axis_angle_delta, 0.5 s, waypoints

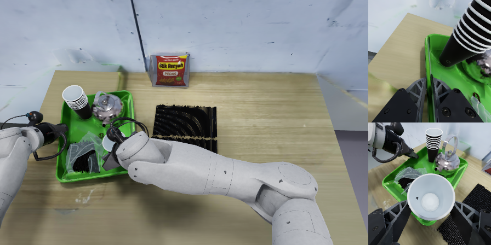R 404 172 135, 43 47 -77, 73 -68 -1, 65. L 526 422 36, 66 -9 -74, 12 -97 23, 10. Camera 98 -47 832, 50 1 -87, 3 -100 0

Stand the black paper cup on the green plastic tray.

right position: -0.4 3.0 -6.2; rotation: -0.43 -0.17 0.88 1.4; gripper: 5.9
left position: 0.0 0.0 0.0; gripper: 0.0
